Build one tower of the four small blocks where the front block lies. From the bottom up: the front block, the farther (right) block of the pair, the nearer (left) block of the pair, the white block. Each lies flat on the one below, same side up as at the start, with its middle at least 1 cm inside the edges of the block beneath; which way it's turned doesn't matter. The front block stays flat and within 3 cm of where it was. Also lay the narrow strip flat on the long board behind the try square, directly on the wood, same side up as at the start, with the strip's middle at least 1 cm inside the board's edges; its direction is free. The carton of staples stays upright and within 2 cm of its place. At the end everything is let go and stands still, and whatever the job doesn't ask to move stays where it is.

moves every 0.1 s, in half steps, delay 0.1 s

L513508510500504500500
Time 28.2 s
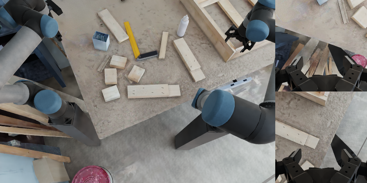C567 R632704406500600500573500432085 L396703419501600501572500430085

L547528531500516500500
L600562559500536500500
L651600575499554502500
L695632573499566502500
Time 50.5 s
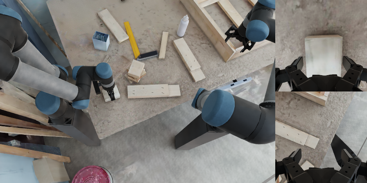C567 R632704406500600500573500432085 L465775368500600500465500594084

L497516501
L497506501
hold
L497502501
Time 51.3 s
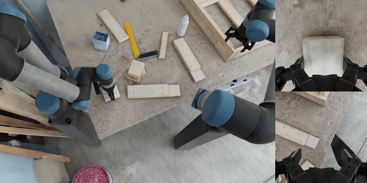C567 R632704406500600500573500432085 L464777368500600500465500594073

L503464499501500498460
L504462500501500498460
L504462500
L504464500
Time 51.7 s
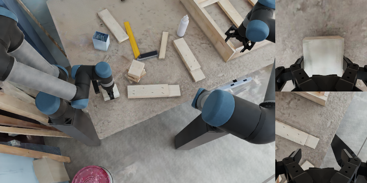C567 R632704406500600500573500432085 L464771368499600500465500594073

L503472499
L504470500
L504468500
L504462500
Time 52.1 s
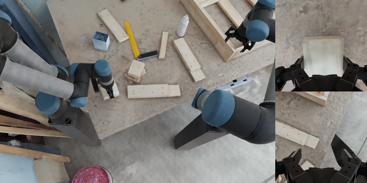C567 R632704406500600500573500432085 L464766368499600500465500594073

L503462502
L503462502
L504462500
L503470499
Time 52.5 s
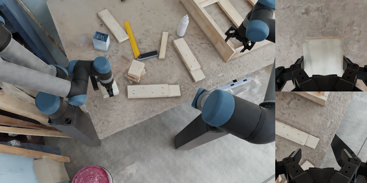C567 R632704406500600500573500432085 L464760368499600500465500594073

L503482499
L504492500
L504496500
L504496500
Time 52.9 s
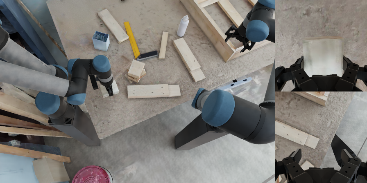C567 R632704406500600500573500432085 L464758368500600500465500594073

L502496501
L502496501
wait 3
L513494506
L545480523
L588466552
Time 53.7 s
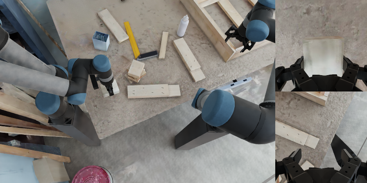C567 R632704406500600500573500432085 L466756368500600500465500594073

L625458584
L643464612
L643476630
L624492638
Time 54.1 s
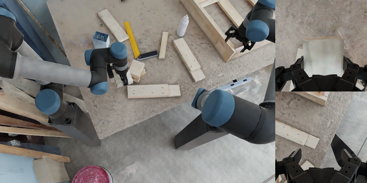C567 R632704406500600500573500432085 L488749384500600500465500594073

L596502623
L558508585
L525508539
L504506509
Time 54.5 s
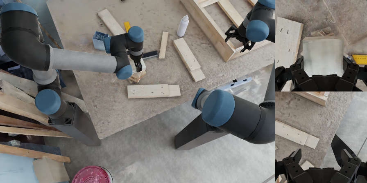C567 R632704406500600500573500432085 L504749403500600500465500594073

L497504501
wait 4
L498512499
L500518500
L500522500
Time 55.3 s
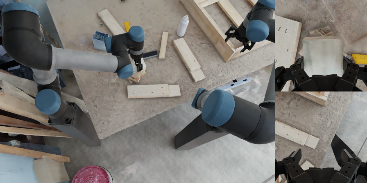C567 R632704406500600500573500432085 L504750404500600500465500594073

L500514500
L498510499
L500504500
hold
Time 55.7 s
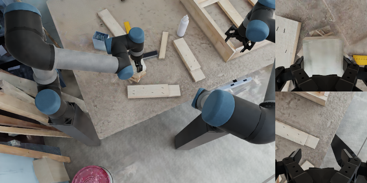C567 R632704406500600500573500432085 L504752404500600500465500594073

hold
hold
L500500500500500500514
L500498500500500500512
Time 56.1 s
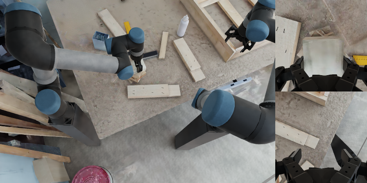C567 R632704406500600500573500432085 L504752404500600500465500594073

L500486500500500500512
L500474500500500500507
L500464500
L500462500
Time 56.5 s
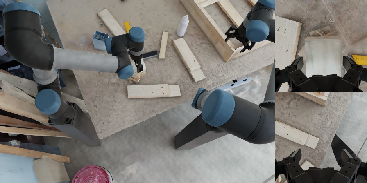C567 R632704406500600500573500432085 L504750404499600500465500594085

L502462501
L502474501
L502484501
L502492501
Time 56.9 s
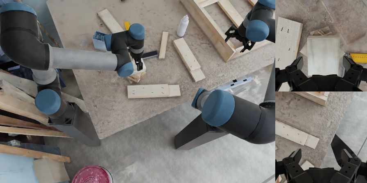C567 R632704406500600500573500432085 L504746404499600500465500594084

L502492501
L502494501
L500494500
L500496500
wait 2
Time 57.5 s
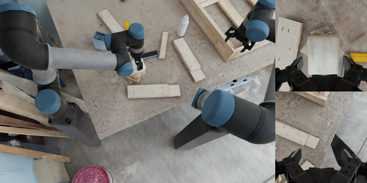C567 R632704406500600500573500432085 L504745404500600500465500594084

hold
L509498505500496500500
L530498521500488500500
L558502543500476500500
L586508567500464500500
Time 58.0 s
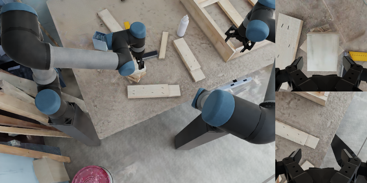C567 R632704406500600500573500432085 L507744406500600500461500592084

L605518588499452502500
L619528608499444502500
L621542624499438502500
L617556633500436500500
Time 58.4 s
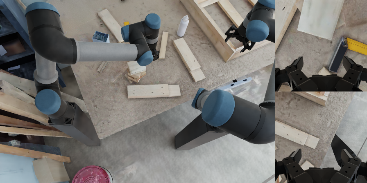C567 R632704406500600500573500432085 L526747423500600500436500577084

L606570636499434502500
L593580635499436502500
L576586629499440502500
L558586616500446500500
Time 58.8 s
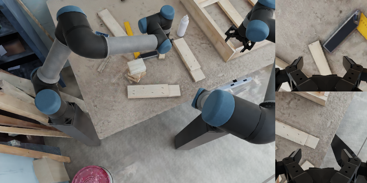C567 R632704406500600500573500432085 L546758447500600500411500545084

L542578596499454502500
L526564572499466502500
L512546545499478502500
L503528518499490502500
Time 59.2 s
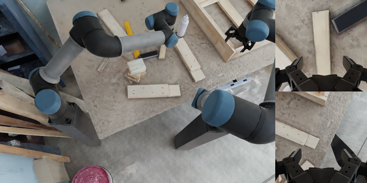C567 R632704406500600500573500432085 L553769464500600500402500520084

L500516504
L500510500
L498510499
L498510499
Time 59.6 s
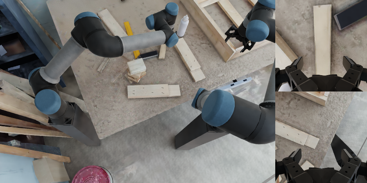C567 R632704406500600500573500432085 L553771465500600500402500517084

L499512497
L500508500
L500504500
hold
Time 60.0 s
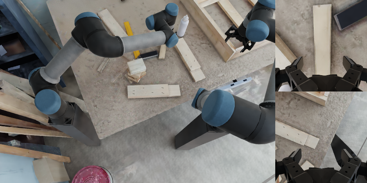C567 R632704406500600500573500432085 L553772465500600500401500517084

hold
hold
L500512500500500500477
L502522501500500500477
L502532501500500500478
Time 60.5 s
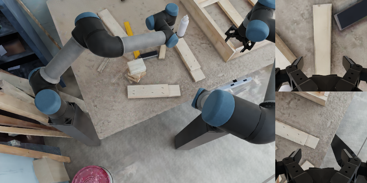C567 R632704406500600500573500432085 L553773465500600500401500517076

L500532500500500500494
L498530499
L498524499
L500514500
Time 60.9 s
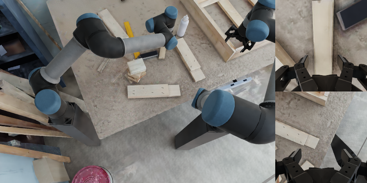C567 R632704406500600500573500432085 L554777466500600500401500517062

L500506500
hold
hold
L498500499500500500460
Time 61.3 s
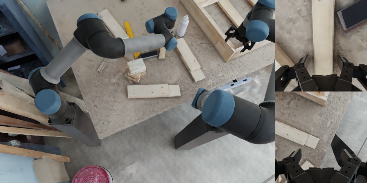C567 R632704406500600500573500432085 L554779466500600500401500517062

L498500499500500500460
L500496500500500500460
L502490501501500498460
L500480500500500500462
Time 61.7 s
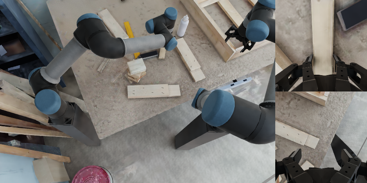C567 R632704406500600500573500432085 L553779465499600500401500517038

L500468500500500500462
L502458501500500500462
L503454502
L503454502
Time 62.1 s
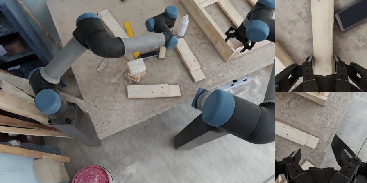C567 R632704406500600500573500432085 L553777465499600499402499517038

L503454502
L502466501
L502476501
L502484501
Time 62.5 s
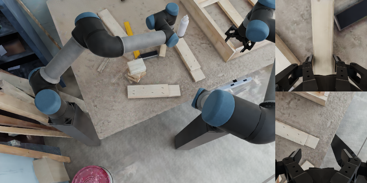C567 R632704406500600500573500432085 L553771465499600499402499517038

L503486502
L503486502
L502490501
L500494500
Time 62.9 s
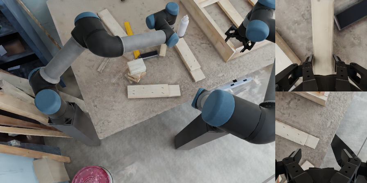C567 R632704406500600500573500432085 L553770465499600500401499517038

hold
hold
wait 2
L464500532500490500490
L364498602500464500490
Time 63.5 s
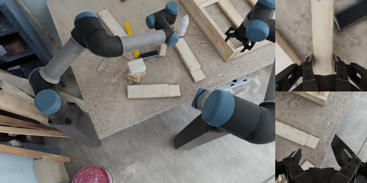C567 R632704406500600500573500432085 L553770466500600500401500517038

L230496679500432500490
L281498638500446500490
L229498634500436500490
L187500615500428500490
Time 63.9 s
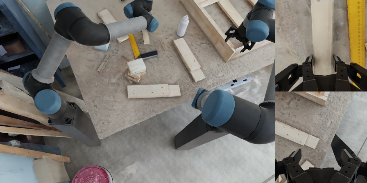C567 R632704406500600500573500432085 L516769490500600500401500485038

L219502597500436500490
L270500553501448498490
L345502527500466500490
L368502520500472500490
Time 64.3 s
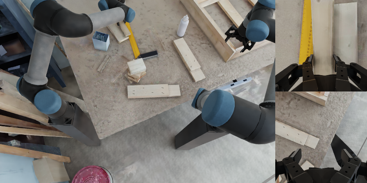C567 R632704406500600500573500432085 L470769504500600500413500450038

L468500506500492500490
L497502501
hold
hold
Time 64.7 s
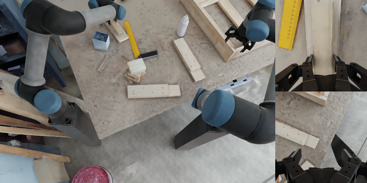C567 R632704406500600500573500432085 L460769506500600500418500443038

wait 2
L500514500
L502526501
L502526501
L500518500
L499510497
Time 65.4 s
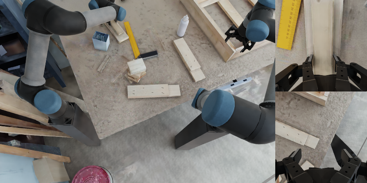C567 R632704406500600500573500432085 L460771507500600500418500443038

L499510497
L499510497
L499510497
L499508497
L501504498500500500540
